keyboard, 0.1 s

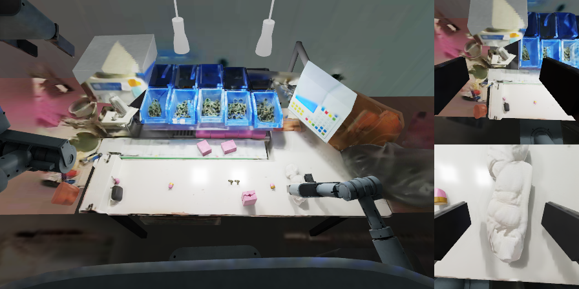R 348 813 351, -3 91 42, 100 1 5, 88. L -428 294 510, -2 82 57, 100 1 3, 88. Base. Head -2 54. Camera 853, 0 82 58, 100 0 0

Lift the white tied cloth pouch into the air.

R> a1 f4 w2 x6 L> x1
